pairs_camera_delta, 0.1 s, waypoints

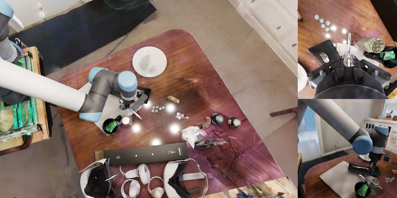R -105 29 888, -8 35 93, -62 72 -32, 25. Camera 948, 0 -27 -96

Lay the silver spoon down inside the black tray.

position x=-1 y=+12 z=+0 rotation rx=-0.5 ry=-0.2 rz=+2.0 grip=+1
